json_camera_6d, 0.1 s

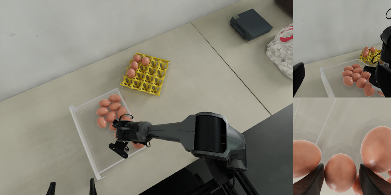R -69 160 719, 0 23 97, -83 -54 13, 48. L -210 250 449, -8 -91 40, 99 -3 12, 99. Camera 755, -1 -39 -92
{"right": {"position": [-0.069, 0.160, 0.719], "rotation": [-0.556, 0.809, -0.194, -0.831, -0.540, 0.130], "gripper": 0.048}, "left": {"position": [-0.210, 0.250, 0.449], "rotation": [0.100, -0.406, -0.909, 0.992, -0.033, 0.124], "gripper": 0.099}}

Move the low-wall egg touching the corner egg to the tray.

{"right": {"position": [-0.066, 0.160, 0.720], "rotation": [-0.556, 0.810, -0.185, -0.831, -0.536, 0.148], "gripper": 0.048}, "left": {"position": [-0.210, 0.249, 0.449], "rotation": [0.099, -0.405, -0.909, 0.992, -0.034, 0.124], "gripper": 0.099}}
